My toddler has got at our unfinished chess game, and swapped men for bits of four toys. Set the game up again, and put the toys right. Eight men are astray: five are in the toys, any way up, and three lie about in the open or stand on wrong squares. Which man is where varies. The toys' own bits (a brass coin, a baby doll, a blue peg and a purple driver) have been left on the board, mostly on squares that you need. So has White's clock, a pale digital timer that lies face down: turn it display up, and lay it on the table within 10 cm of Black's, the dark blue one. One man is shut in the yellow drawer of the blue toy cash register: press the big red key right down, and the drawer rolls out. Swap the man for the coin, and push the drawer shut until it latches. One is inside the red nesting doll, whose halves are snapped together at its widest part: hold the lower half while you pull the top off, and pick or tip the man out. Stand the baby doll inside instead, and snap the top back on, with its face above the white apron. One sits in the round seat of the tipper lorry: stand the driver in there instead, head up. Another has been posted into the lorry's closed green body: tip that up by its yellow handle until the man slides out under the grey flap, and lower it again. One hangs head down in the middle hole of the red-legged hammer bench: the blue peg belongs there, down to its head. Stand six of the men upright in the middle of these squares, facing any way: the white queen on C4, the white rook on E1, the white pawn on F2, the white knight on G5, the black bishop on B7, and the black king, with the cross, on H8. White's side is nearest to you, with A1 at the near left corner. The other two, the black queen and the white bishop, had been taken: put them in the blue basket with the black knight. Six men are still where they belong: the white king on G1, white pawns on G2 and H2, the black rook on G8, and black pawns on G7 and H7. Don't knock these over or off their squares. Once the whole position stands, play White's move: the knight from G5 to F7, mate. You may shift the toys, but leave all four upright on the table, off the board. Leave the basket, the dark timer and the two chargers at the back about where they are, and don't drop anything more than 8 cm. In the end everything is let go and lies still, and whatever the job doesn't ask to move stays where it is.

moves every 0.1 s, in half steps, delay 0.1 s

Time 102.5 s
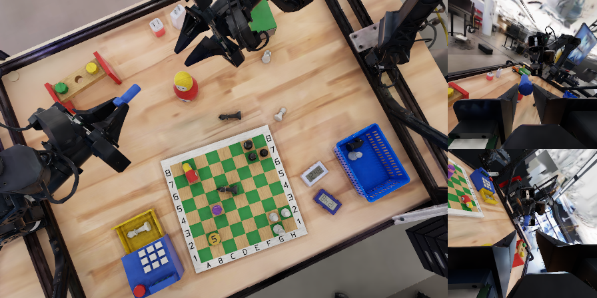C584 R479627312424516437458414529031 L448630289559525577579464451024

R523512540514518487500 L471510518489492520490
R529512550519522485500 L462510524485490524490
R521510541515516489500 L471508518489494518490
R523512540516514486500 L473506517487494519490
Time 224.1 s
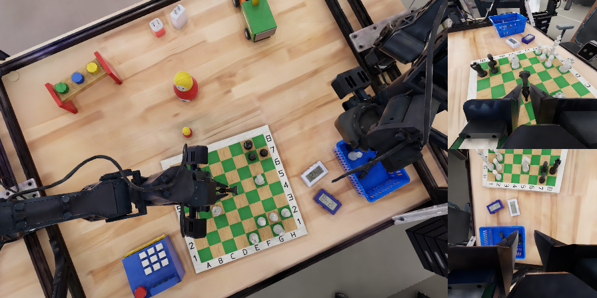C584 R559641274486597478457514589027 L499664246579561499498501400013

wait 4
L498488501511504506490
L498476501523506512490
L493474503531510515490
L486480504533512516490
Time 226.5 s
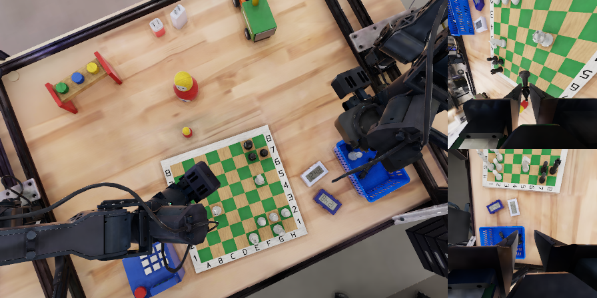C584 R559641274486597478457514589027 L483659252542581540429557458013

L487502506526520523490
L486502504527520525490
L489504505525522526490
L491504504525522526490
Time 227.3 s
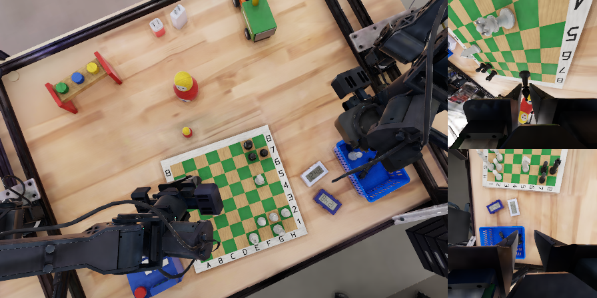C584 R559641274486597478457514589027 L479660254529578556406534501013

L496508502523522527490
L499506503523522527490
L501504502524522529490
L500504500524520529490
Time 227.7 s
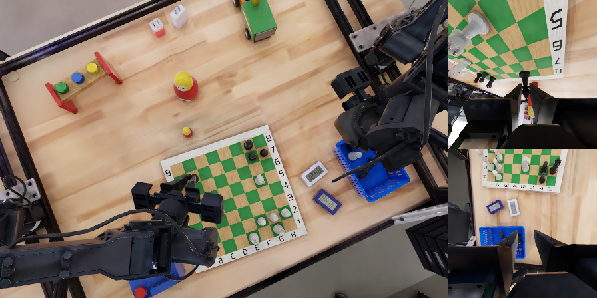C584 R559641274486597478457514589027 L478662254524573564403514520013

L502510499515514519490
L502516499507508510490
L500516500
L500512500503502503490
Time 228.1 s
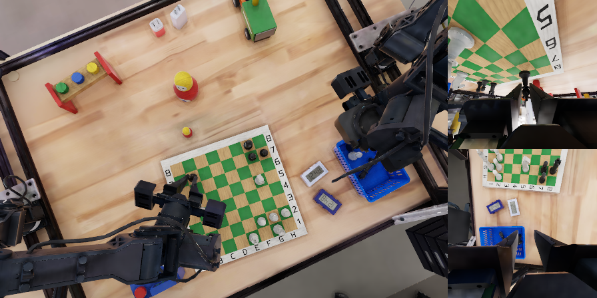C584 R559641274486597478457514589027 L478664254522570567404504527013

L500510500503502503490
L500510500503502503490
L500510500502502504490
L500512500502504504490
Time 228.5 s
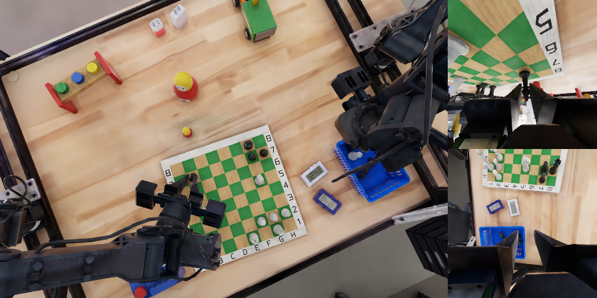C584 R559641274486597478457514589027 L478666254521569569404501528013

L500506500
hold
hold
hold
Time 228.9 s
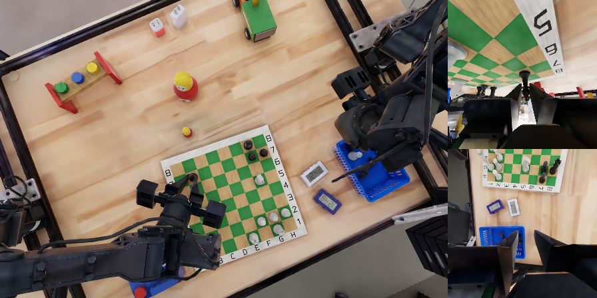C584 R559641274486597478457514589027 L478666254522569569405500530013

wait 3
R474508510495508509540 L500502500501500502514
R445514523493516519540 L502500499501500502511
R449514523493514519540 L500500500500500500509
R449514523493514519521 L502474499
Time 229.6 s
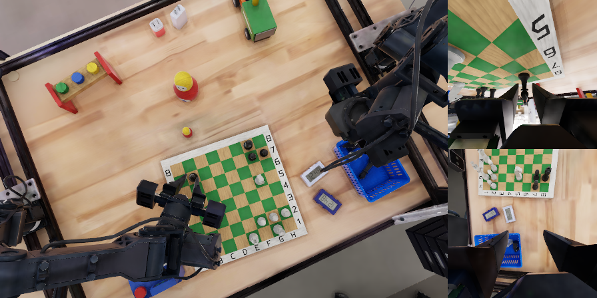C584 R551643277476594476463514592070 L478667254521569569405499530023

R442514526493516523509 L500452500
R449512523495514518500 L500454500
R449512523496514520500 L497460508492492497500
R442516526496516521500 L498458514486486493500
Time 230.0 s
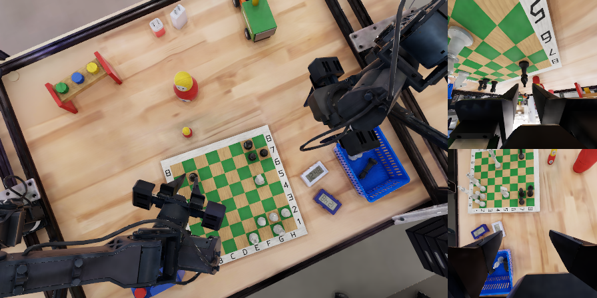C584 R542646281463589475469513594079 L478659254521570568404501529023

R450514525497514519500 L499462512486488493500
R448510526498514521500 L495476518486486493500
R441514529497516523500 L495480527482480490500
R448514526498514521500 L494484525485482491500
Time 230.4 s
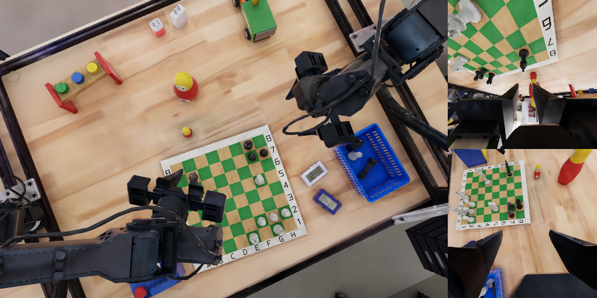C584 R530649287447582478478511597079 L477654259517576562402509516023

R447512524500514520500 L494486525485482491500
R441516529501514522500 L493486527483480492500
R446514527500514520500 L495488527485480491500
R448514526500514520500 L495490527485480491500
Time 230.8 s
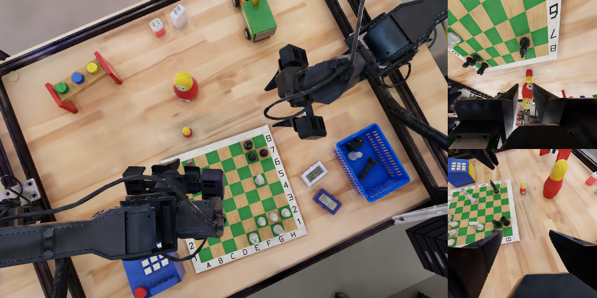C584 R519652292434573484485508599079 L476651264513582556401515501023

R440514527502516523500 L494490529482480490500
R446516527503514521500 L495490527485482491500
R446514527503512521500 L494490525488480492500
R441516529503514521500 L493490527485478491500
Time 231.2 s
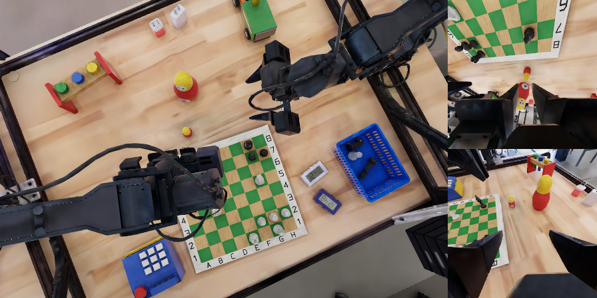C584 R509656297424564491493506600079 L475650268511586549403521486023

R446516527502514519500 L495490527485480491500
R445516525503514521500 L495492527488482492500
R441520529504516523500 L495492527487480491500
R446518527505514520500 L496492524487480491500
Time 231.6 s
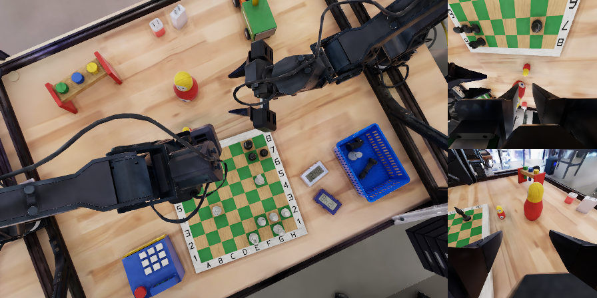C584 R497659302414552501503503600079 L473648274510590542408524470023

R449522523503512521500 L495492527485480491500
R444532521504512523500 L494492529484478490500
R451528518505512520500 L496494524487480491500
R475512509502506510500 L495492527486478489500
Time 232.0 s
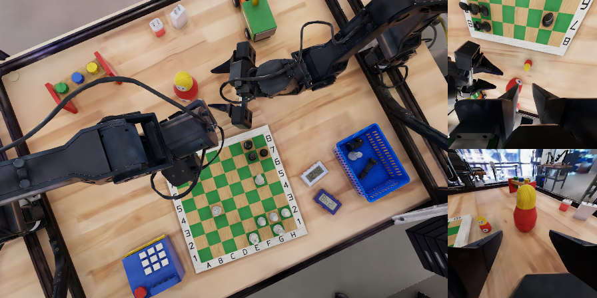C584 R487665307408539509511501599079 L472647279510593535416527453023

R495502502 L493490534483474488500
L491490539480470485500
L493490538480470485500
L491492537478470486500
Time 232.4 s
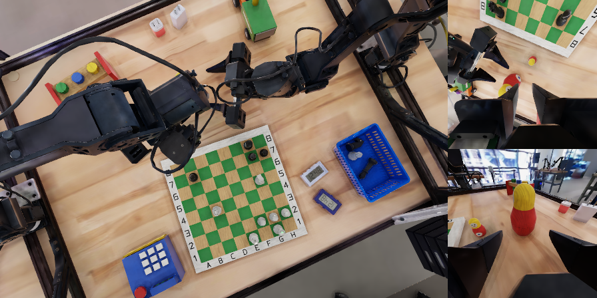C584 R486665307408538510511500599079 L471645286513596526429527435023

L491490537478470486500
L493490538480470485500
L495492537480470485500
L495494537479470483500
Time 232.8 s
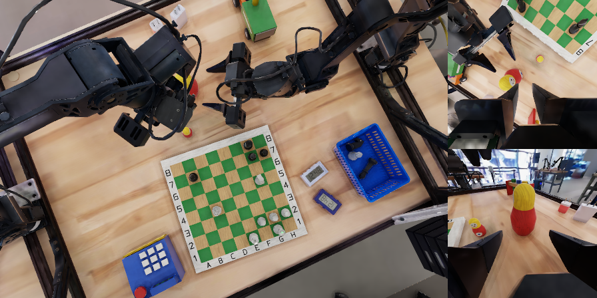C584 R486665307408538510511500599079 L470643294519597515448523418023

L493492538479470483500
L494494536479472483500
L494494536481474482500
L496494521489484490500
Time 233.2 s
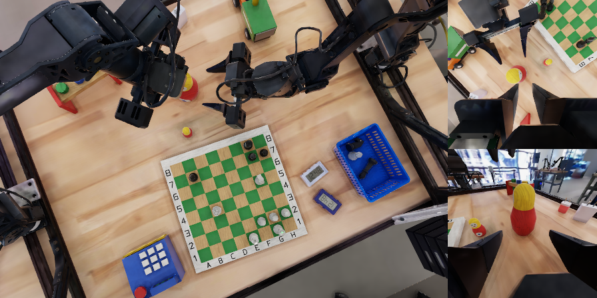C584 R486665307408538510511500599079 L469642301528596506469515406023

L500498520490486492500
L502500519489484490500
L500500520487484491500
L499498513492490493500
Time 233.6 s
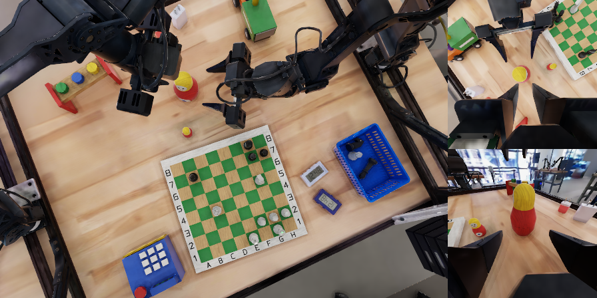C584 R486665307408538510511500599079 L468642305534594503481510402023

L501504508492492493500
L505508506492492493500
L504508505491492495500
L502508505491492495500
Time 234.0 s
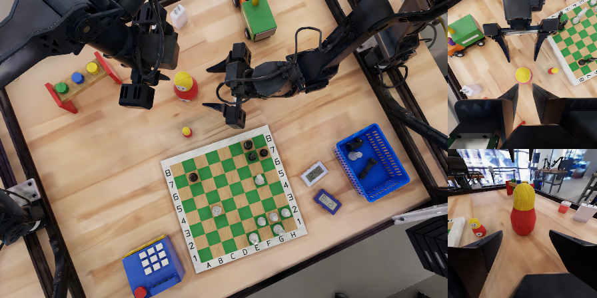C584 R486665307408538510511500599079 L469643307538592500487505401023

L502508505492492493500
L504506505492494493500
L502504504495496498500
hold
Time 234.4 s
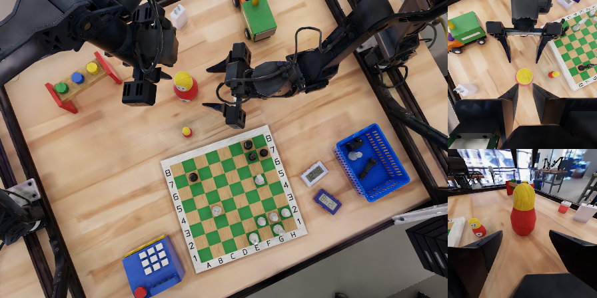C584 R486665307408538510511500599079 L470644308542591497491501400023

hold
hold
hold
hold
L500500500500500500540
